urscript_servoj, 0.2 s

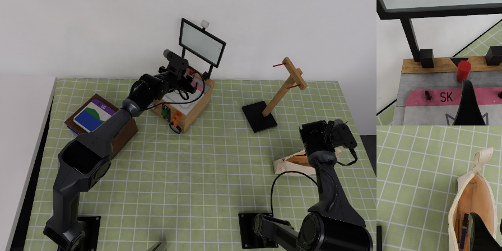R joints -16 79 -54 -38 62 80, 226 -492 179, 9 -58 -81, -99 -15 0, 23. L joints -35 122 -111 -9 25 10, 497 -54 226, 68 -56 -47, -62 -78 3, 34. Camera -9 4 851, 44 -8 -90, -2 -100 7
servoj([-0.2749, 1.3793, -0.9372, -0.6655, 1.0892, 1.3952]) # right
rq_move(197) # right
servoj([-0.6120, 2.1346, -1.9398, -0.1647, 0.4443, 0.1705]) # left
rq_move(168) # left

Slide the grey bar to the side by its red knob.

rq_move(195) # right
servoj([-0.5980, 2.1718, -1.9838, -0.1485, 0.4707, 0.1864]) # left
rq_move(167) # left
